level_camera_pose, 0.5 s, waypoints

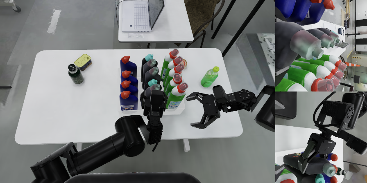R 212 637 247, -84 55 -2, -3 -1 100, 104. L 91 678 352, 10 42 90, 99 0 -11, 77. Camera 851, 2 88 47, 100 -2 0
R553659312416555498497499600104 L523670338510542590599500489077

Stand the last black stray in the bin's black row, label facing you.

R553659312416555498497499600103 L523674337511542590599500488036
